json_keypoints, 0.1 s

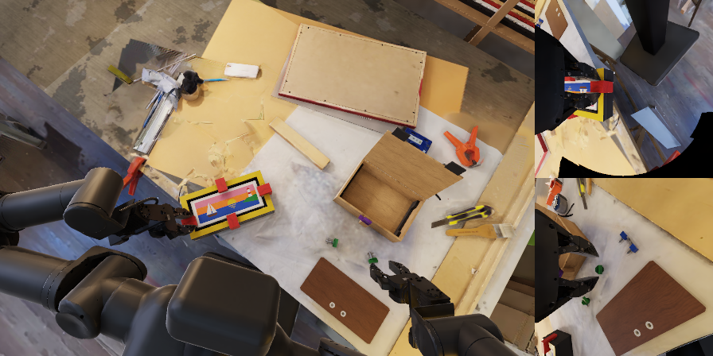R 275 -367 55, 34 18 -92, -47 88 0, 49. L 192 222 76, 22 -25 -95, 76 65 0, 30. Camera 158 -38 957, 27 9 -96, 36 -93 1
{"right": {"points": [234.0, -389.0, 166.1, 291.5, -397.6, 55.5, 258.9, -336.5, 55.5]}, "left": {"points": [166.5, 251.9, 189.1, 211.1, 238.6, 75.7, 173.6, 206.3, 75.6]}}

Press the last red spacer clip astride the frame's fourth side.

{"right": {"points": [233.9, -388.8, 165.9, 291.1, -397.0, 55.4, 259.2, -336.8, 55.4]}, "left": {"points": [162.1, 256.5, 189.1, 195.5, 233.5, 75.7, 180.4, 220.5, 75.6]}}
